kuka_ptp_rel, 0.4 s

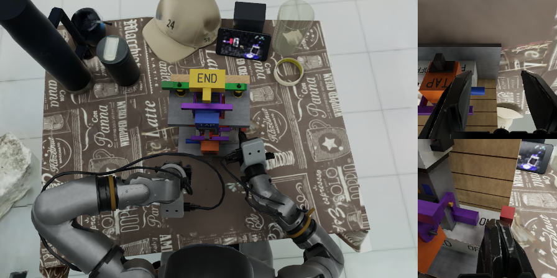R joints -17 -31 31 -28 46 31 -36, 336 -64 85, 91 24 -35, 26 -97 0, 0. L joints -106 69 -99 -41 18 -4 -69, 244 92 114, 38 -2 -92, 2 100 -1, 44. Camera 103 1 873, 27 2 -96, 1 -100 -2

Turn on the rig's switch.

R: PTP_REL {A1 -1.99, A2 0.77, A3 -1.16, A4 2.11, A5 0.18, A6 0.99, A7 1.31}
L: GRIP(44.9)
